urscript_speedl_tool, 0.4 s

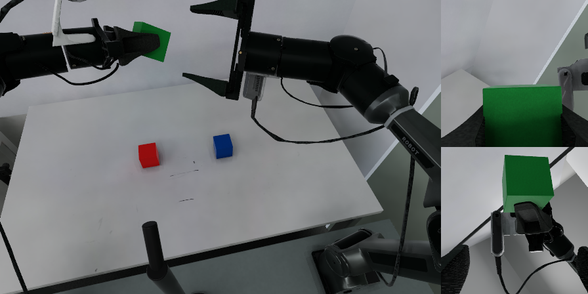R -39 251 376, -98 -5 19, -16 76 -63, 93. L -126 279 424, 85 20 48, 52 -42 -74, 47. Camera 700, 0 81 59, 100 1 0

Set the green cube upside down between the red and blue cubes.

speedl(in_tool([0.007, -0.011, -0.029, 0.02, 0.02, -0.03]), a=5) # right
rq_move(1) # right
speedl(in_tool([-0.085, -0.108, 0.048, 0.12, -0.35, 0.20]), a=5) # left
rq_move(250) # left
